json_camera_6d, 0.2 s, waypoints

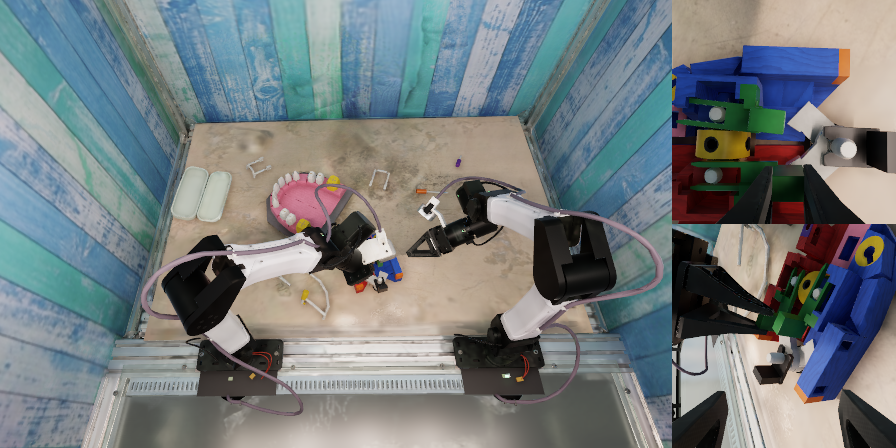R 193 67 915, -84 41 35, 38 -3 93, 59. L 82 109 932, 50 28 82, 31 82 -47, 17. Camera 924, -2 -50 -86
{"right": {"position": [0.193, 0.067, 0.915], "rotation": [-0.387, -0.913, 0.127, 0.376, -0.030, 0.926], "gripper": 0.059}, "left": {"position": [0.082, 0.109, 0.932], "rotation": [0.807, -0.493, -0.326, 0.312, 0.824, -0.473], "gripper": 0.017}}

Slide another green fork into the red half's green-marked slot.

{"right": {"position": [0.193, 0.067, 0.915], "rotation": [-0.389, -0.913, 0.119, 0.375, -0.040, 0.926], "gripper": 0.060}, "left": {"position": [0.079, 0.103, 0.935], "rotation": [0.812, -0.493, -0.313, 0.318, 0.823, -0.471], "gripper": 0.002}}
